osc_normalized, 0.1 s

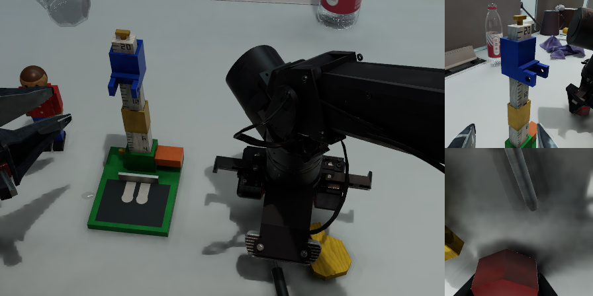R 398 -78 14, 26 -3 -97, 11 99 -1, 41. L 390 183 156, 61 -79 -4, -79 -61 1, 44. Camera -31 -29 623, 63 5 -77, 7 -100 0

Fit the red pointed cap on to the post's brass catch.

[-0.001, -0.003, -0.002, 0.000, 0.000, 0.000, 1.00, 0.000, 0.000, 0.000, 0.000, 0.000, 0.000, -0.02]
